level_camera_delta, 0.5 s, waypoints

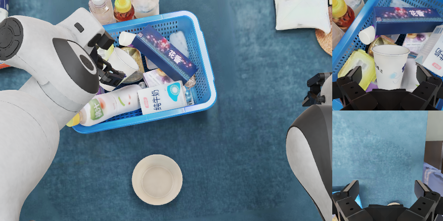R 261 712 186, -1 100 0, 7 0 -100, 85. L -134 869 383, 34 90 27, 67 -2 -74, 85. Camera 1031, 0 96 29, 100 0 0

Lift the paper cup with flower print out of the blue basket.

L523551516497510495501
